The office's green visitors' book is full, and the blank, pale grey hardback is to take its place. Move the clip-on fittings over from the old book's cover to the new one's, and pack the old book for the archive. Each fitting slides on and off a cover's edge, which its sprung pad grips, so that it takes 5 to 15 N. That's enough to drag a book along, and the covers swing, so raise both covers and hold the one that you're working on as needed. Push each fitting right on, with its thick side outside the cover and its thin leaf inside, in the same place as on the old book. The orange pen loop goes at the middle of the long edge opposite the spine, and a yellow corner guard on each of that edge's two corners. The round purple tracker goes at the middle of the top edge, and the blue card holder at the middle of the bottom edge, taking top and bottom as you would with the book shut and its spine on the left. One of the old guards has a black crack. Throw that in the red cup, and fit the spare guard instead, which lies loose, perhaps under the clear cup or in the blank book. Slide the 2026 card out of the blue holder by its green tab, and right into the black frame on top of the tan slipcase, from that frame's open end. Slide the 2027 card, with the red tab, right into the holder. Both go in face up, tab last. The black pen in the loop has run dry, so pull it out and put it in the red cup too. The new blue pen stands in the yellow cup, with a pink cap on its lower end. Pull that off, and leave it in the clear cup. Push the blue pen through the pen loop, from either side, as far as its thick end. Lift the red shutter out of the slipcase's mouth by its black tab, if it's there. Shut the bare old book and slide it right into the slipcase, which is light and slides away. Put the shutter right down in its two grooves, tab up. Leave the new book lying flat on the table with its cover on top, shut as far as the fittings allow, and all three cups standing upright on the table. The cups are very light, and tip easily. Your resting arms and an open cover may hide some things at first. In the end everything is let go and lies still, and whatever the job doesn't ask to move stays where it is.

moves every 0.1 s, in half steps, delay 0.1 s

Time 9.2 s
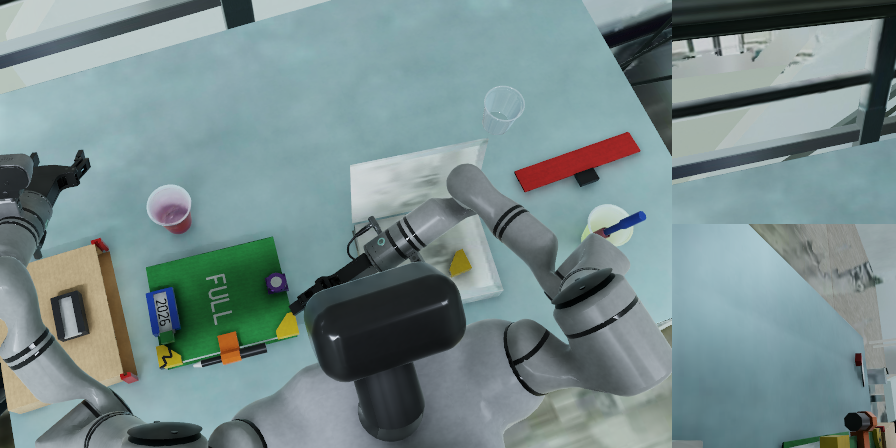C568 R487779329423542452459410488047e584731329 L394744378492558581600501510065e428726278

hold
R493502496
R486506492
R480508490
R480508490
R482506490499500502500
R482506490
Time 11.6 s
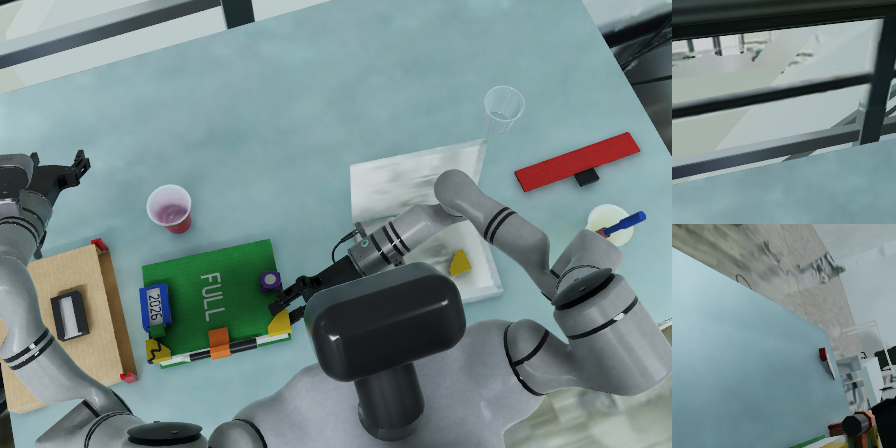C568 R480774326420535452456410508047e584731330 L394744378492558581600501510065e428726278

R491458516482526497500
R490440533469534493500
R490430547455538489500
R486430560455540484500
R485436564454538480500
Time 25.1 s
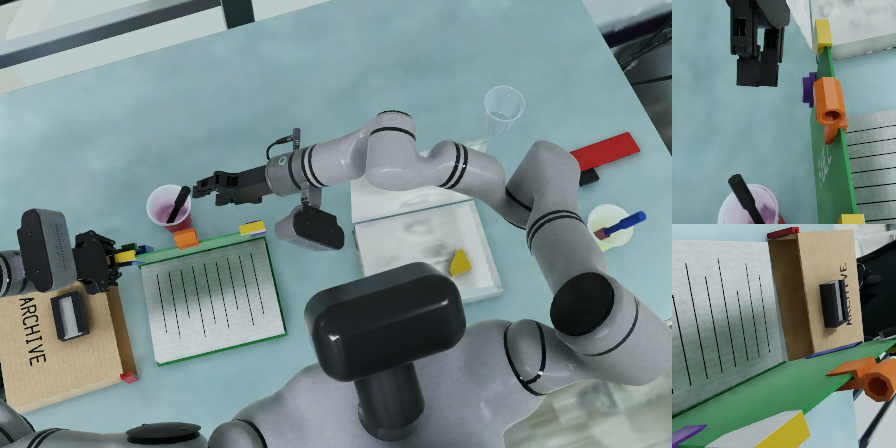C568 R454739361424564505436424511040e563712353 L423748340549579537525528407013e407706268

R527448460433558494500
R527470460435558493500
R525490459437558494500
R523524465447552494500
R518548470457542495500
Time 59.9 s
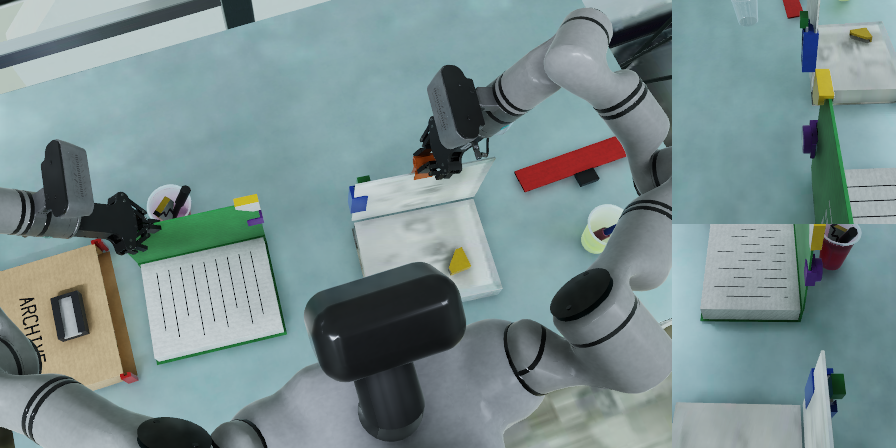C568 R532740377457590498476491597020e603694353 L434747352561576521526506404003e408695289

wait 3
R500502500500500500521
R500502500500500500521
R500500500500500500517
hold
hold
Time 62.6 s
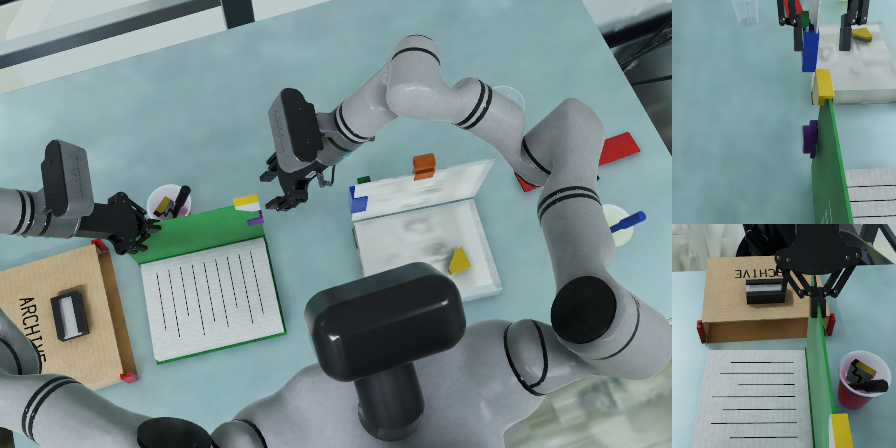C568 R475739363444582490475495597039e566697362 L434747352561576521526506404003e408695289

R491500495
hold
hold
R486518498499500502495
R472536496501500502495
R471542493
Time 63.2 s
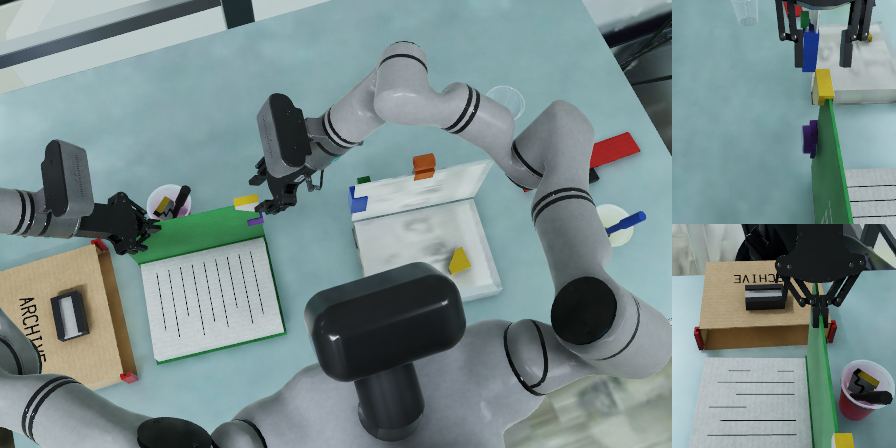C568 R471741363443582490475494597037e563698361 L434747352561576521526506404003e408695289

R473536494
R486520498
R496506499
hold
hold
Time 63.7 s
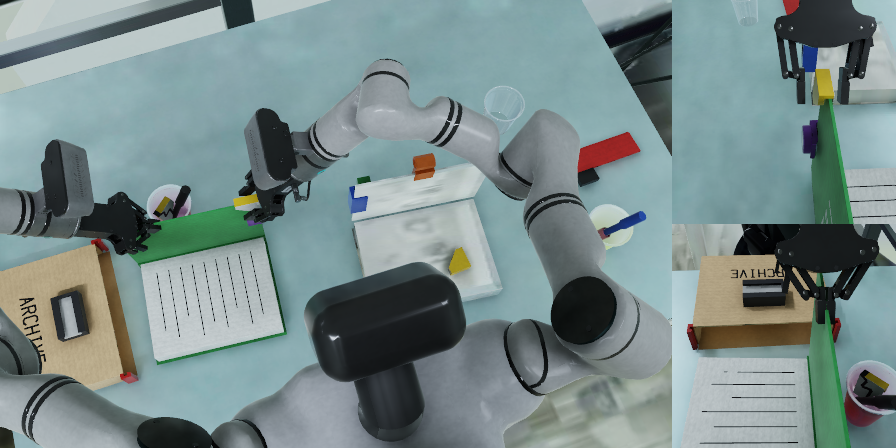C568 R467747362443582490474494596035e561701359 L434747352561576521526506404003e408695289

R500500500500500500465
R500500500500500500465
R500500500500500500479
R500500500500500500488
R500500500500500500488
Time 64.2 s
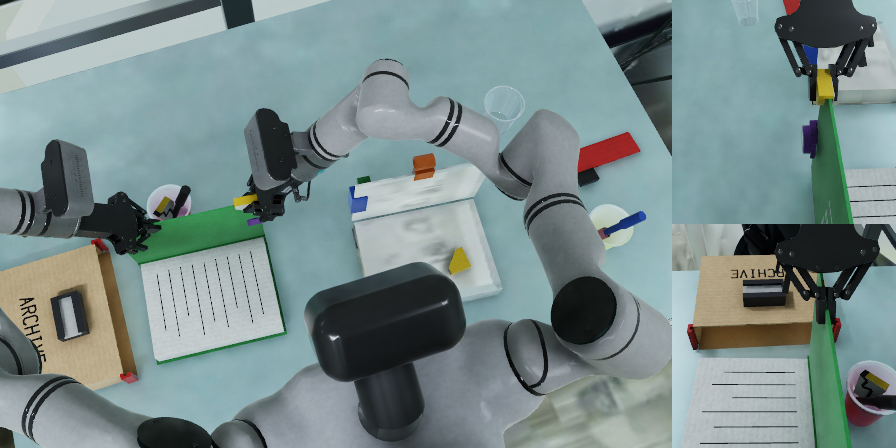C568 R467747362443582490474494596013e561701359 L434747352561576521526506404003e408695289

R500500500500500500488
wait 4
R506494502
R514486502
R518482503
R517482505
R517482505
R519480506
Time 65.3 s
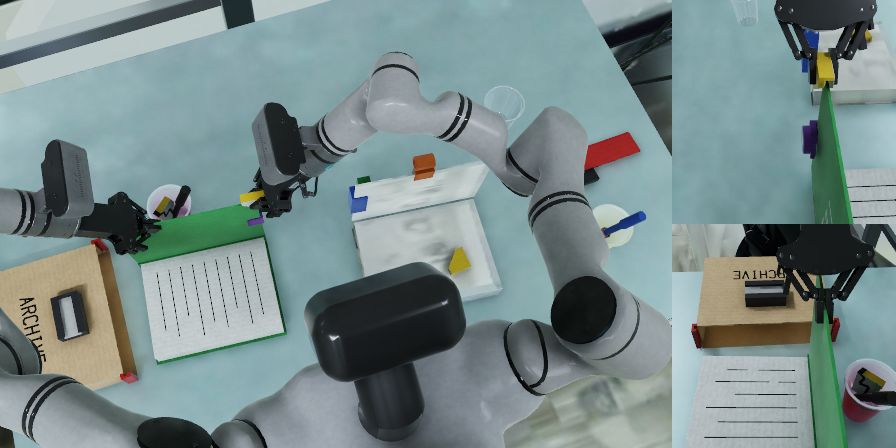C568 R470744362443581490474494596013e563700360 L434747352561576521526506404003e408695289

R517482505
R516484503
R509492498
R504498499
hold
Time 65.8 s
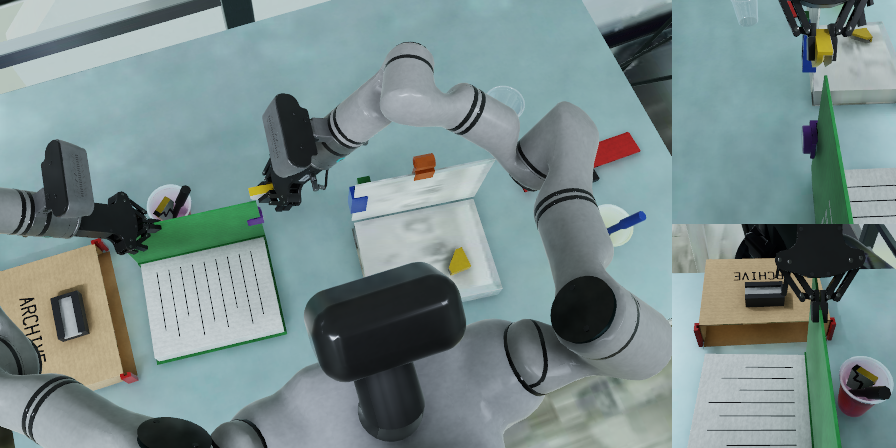C568 R473741363443581490474494596013e566698361 L434747352561576521526506404003e408695289

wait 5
R520496489495488496490
R542490479492478493490
R573482474488472490490
R595480468486464490490
R615484485490474493490
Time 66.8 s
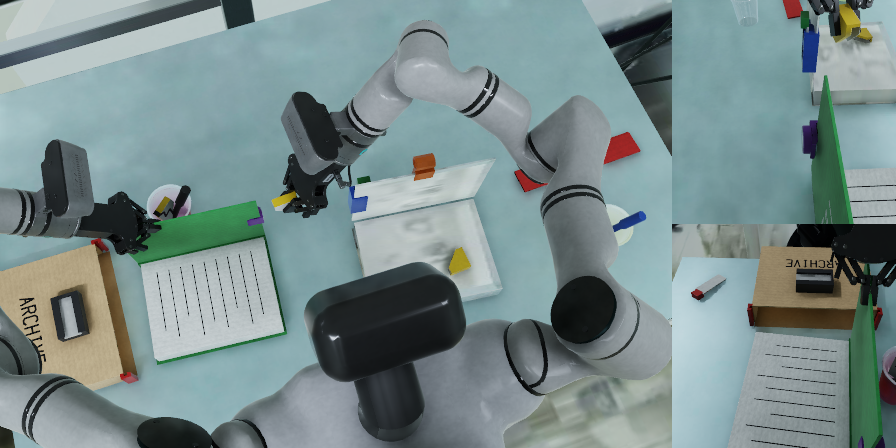C568 R485738358451583475456501590013e570695362 L434747352561576521526506404003e408695289

R623488502491486495490
R629494516495494496490
R627494524
R625496528
R625498528
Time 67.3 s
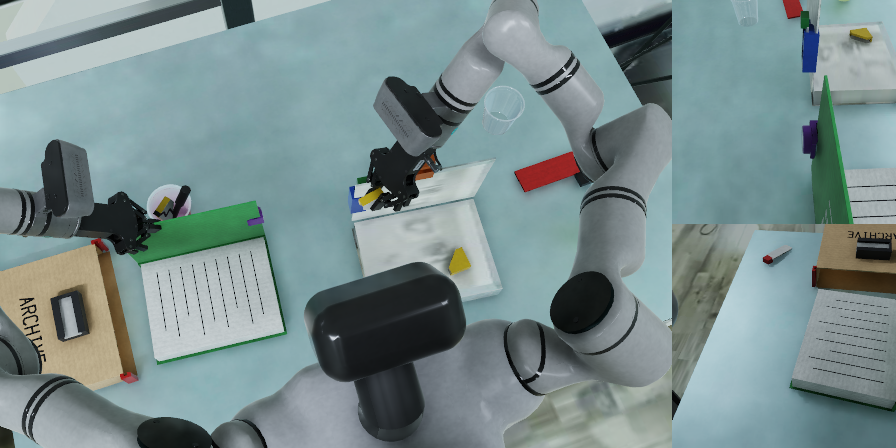C568 R516735359456583465446507584013e588693360 L434747352561576521526506404003e408695289

R622500537502510501490
R620502545504516501490
R610508556508526502490e589476448
R601512566511536505490e585478440
R586510562511534505490
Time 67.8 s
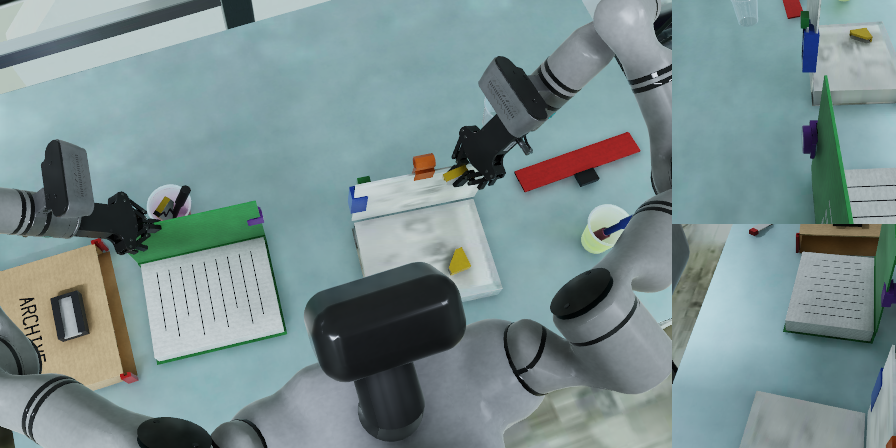C568 R546736371450583475457501590013e608690350 L434747352561576521526506404003e408695289

R570510551508528507490
R549508538505520506490
R537506528503516503490
R516502515504508501490
R507502504
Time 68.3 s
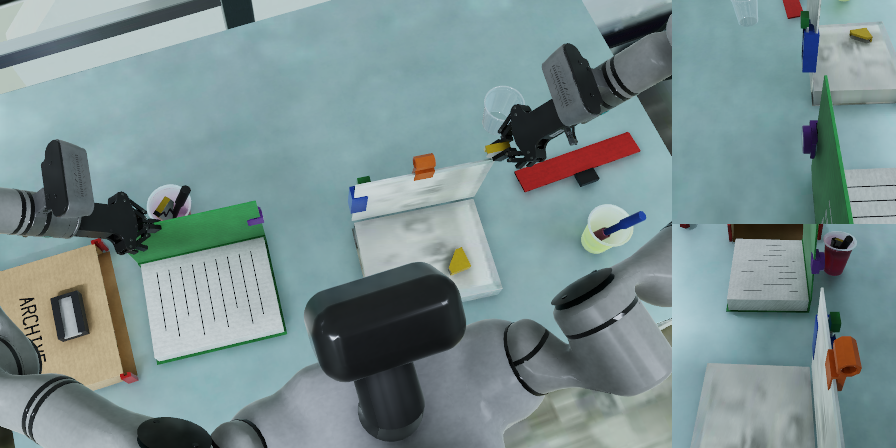C568 R560738381443582491476494597013e618690342 L434747352561576521526506404003e408695289

hold
hold
hold
R497506503
R494514505498500499490
R493518502
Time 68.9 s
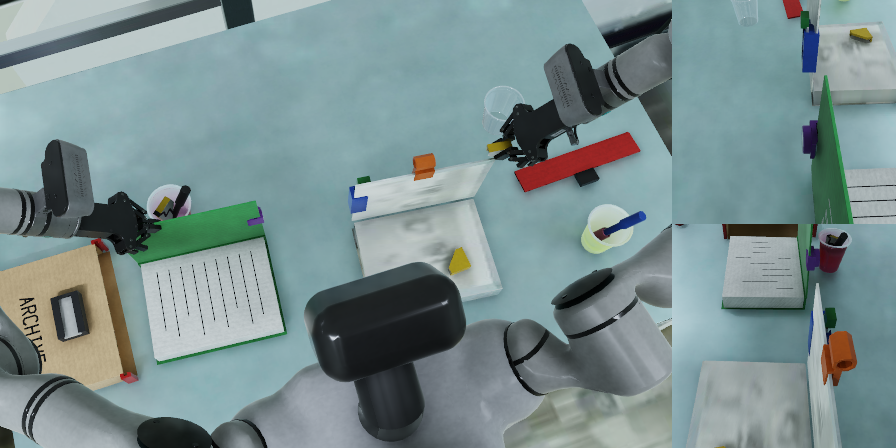C568 R560739381443582491476494597013e618690341 L434747352561576521526506404003e408695289

R491516502
R491516502
R492518500
R494518500
R494518500
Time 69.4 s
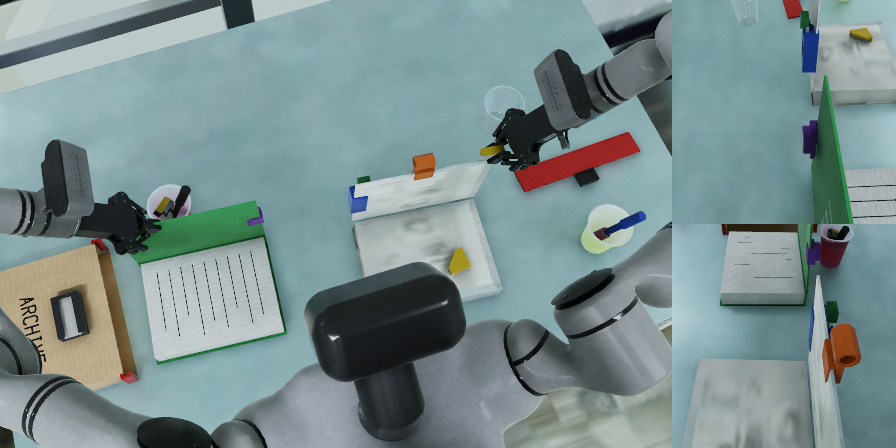C568 R558743382443582491476494597013e617693341 L434747352561576521526506404003e408695289

R492518500
R492518500
R494518498
R496514501
R496510499
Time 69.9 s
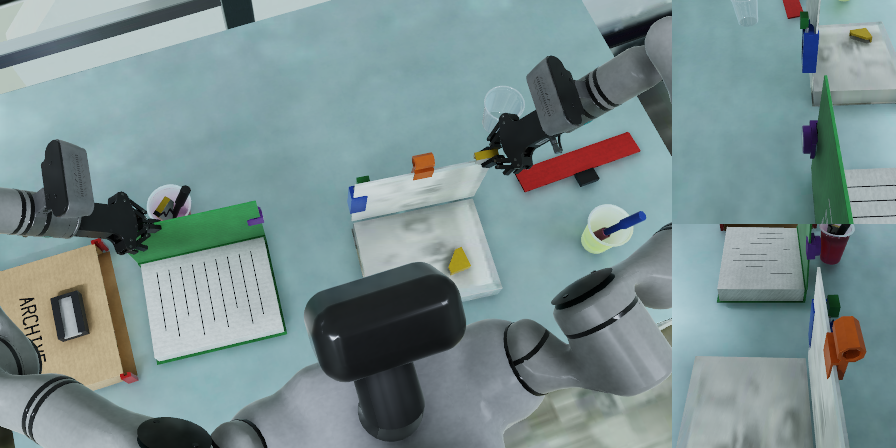C568 R557747382443582491476494597013e616695341 L434747352561576521526506404003e408695289

R496508501
R496508501
R496508501
R496508501
R500500500
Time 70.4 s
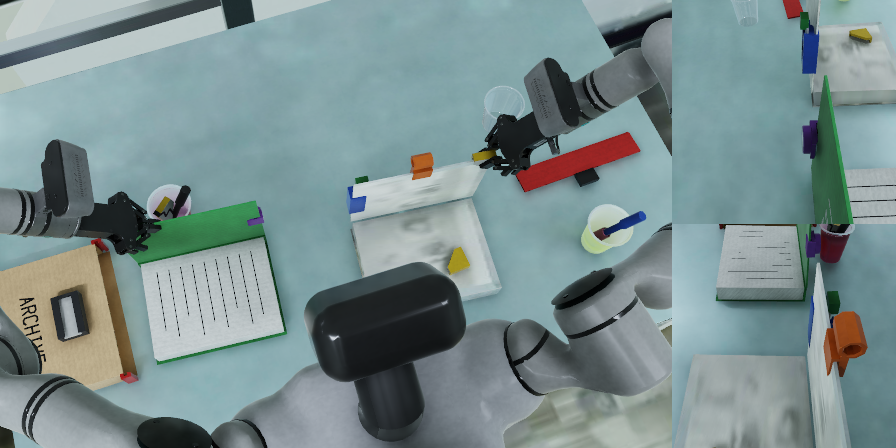C568 R556747382443582491476494597013e616695341 L434747352561576521526506404003e408695289

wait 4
R499500502500500500530
R500500500500500500530
R500500500500500500524
R500500500500500500506
hold
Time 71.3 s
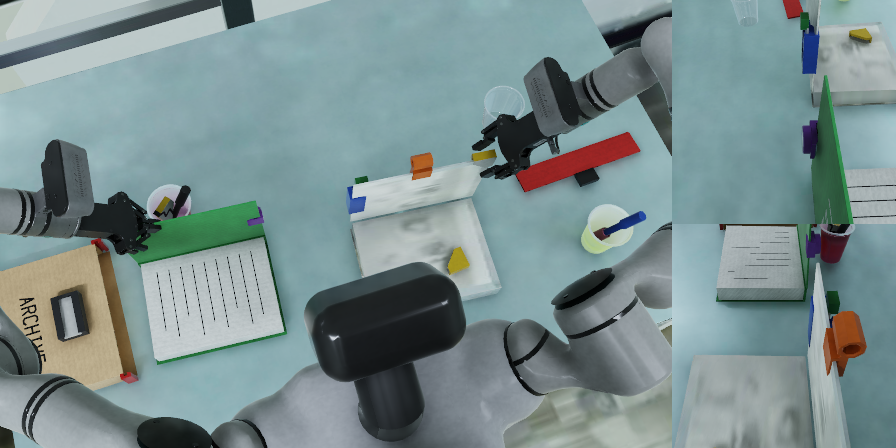C568 R556747382443582491476495597042e616694342 L434747352561576521526506404003e408695289

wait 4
R512482502
R526462504
R506430500
R481408492
R449400482503496503500
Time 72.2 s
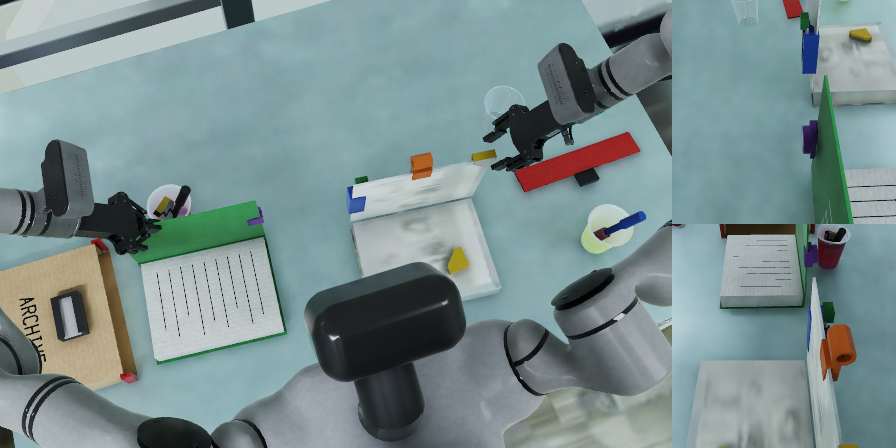C568 R557735382443582491477496597042e616689344 L434747352561576521526506404003e408695289

R430402477503496503500
R410430473504494501500
R399454474504494501500
R387492474
R378516474
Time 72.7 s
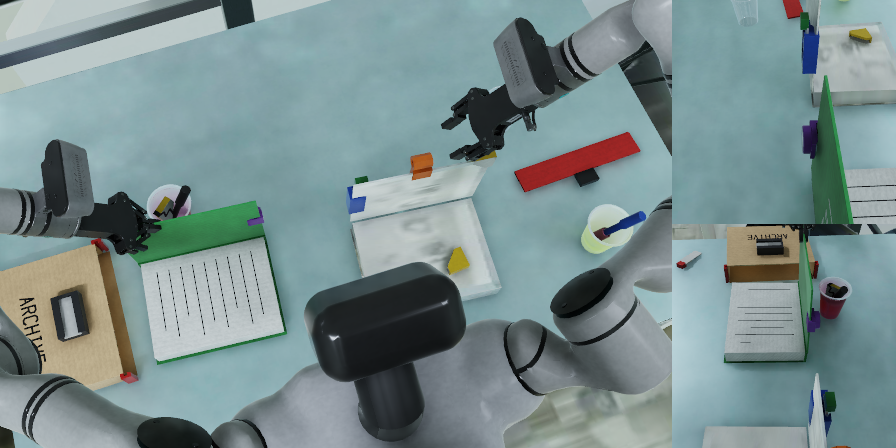C568 R537720376443581491476494597042e611683350 L434747352561576521526506404003e408695289

R382540477
R384550477
R387560478
R389562479
R391566480
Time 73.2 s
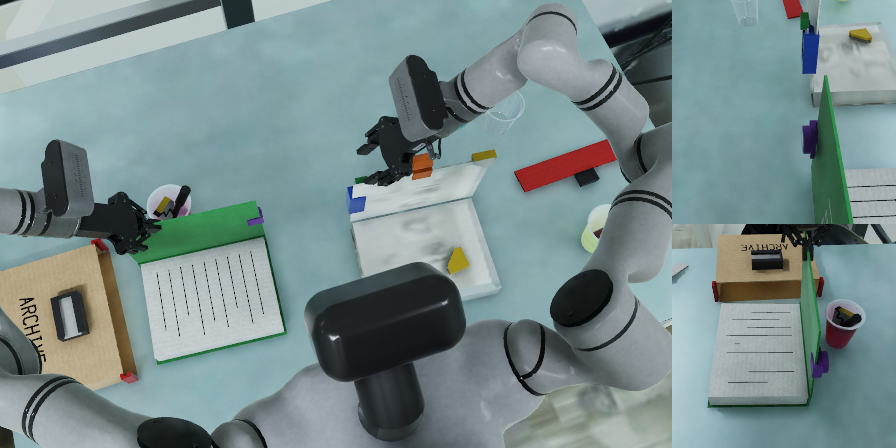C568 R509733371443582491476494597042e596691357 L434747352561576521526506404003e408695289

R392566478
R396564479
R398562479
R412552482
R426542482
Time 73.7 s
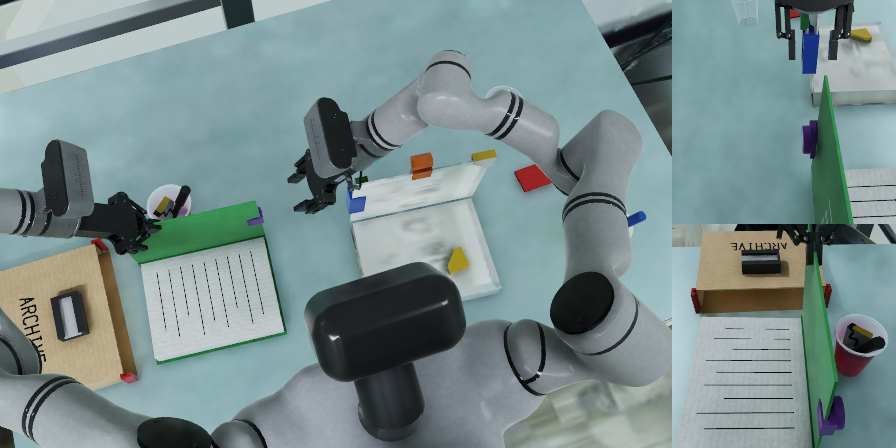C568 R483750367443581491475493597042e578701360 L434747352561576521526506404003e408695289

R447530488
R461522490
R478510496
R493502496
hold
